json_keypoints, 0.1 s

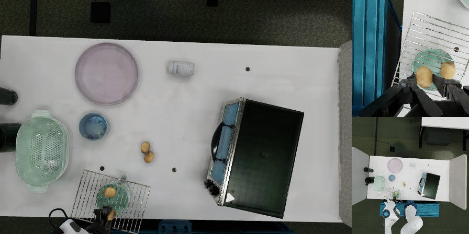R 180 239 139, 1 2 -100, 100 6 1, 34. Camera 504 28 935, 4 -2 -100, 2 -100 3
{"arm": {"points": [179.0, 236.7, 258.7, 153.0, 237.0, 138.5, 207.1, 240.4, 139.0]}}

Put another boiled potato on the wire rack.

{"arm": {"points": [179.4, 242.5, 235.6, 168.6, 242.2, 115.7, 188.6, 243.2, 115.5]}}
